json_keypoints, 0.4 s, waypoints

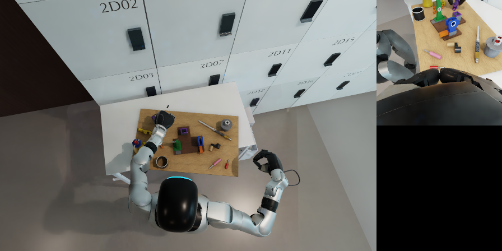R 238 -315 157, 15 80 -58, 97 -23 -6, 0, tips -25 84 130, -23 89 123, -55 42 57. L 428 129 41, 12 14 -98, 82 -57 2, 30, tips 27 62 128, 32 102 127, 56 43 50. Camera -14 -21 1181, 36 2 -93, 8 -100 1
{"right": {"points": [219.4, -411.1, 226.6, 228.1, -312.8, 157.6, 247.5, -317.4, 156.3], "thumb": [-24.6, 83.7, 130.4], "index": [-23.3, 88.9, 123.1], "middle": [-55.4, 41.8, 56.7]}, "left": {"points": [413.4, 112.2, 158.4, 448.3, 115.1, 41.0, 407.5, 143.2, 40.1], "thumb": [26.6, 62.4, 128.4], "index": [31.6, 101.8, 127.1], "middle": [56.3, 42.6, 50.0]}}

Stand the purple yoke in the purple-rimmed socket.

{"right": {"points": [219.6, -410.9, 226.6, 228.2, -312.5, 157.6, 247.6, -317.1, 156.4], "thumb": [-24.5, 83.9, 130.3], "index": [-23.3, 89.0, 123.2]}, "left": {"points": [411.6, 114.8, 148.6, 448.4, 116.5, 31.0, 402.7, 148.1, 30.3], "thumb": [26.5, 62.9, 128.3], "index": [31.6, 101.6, 127.1]}}
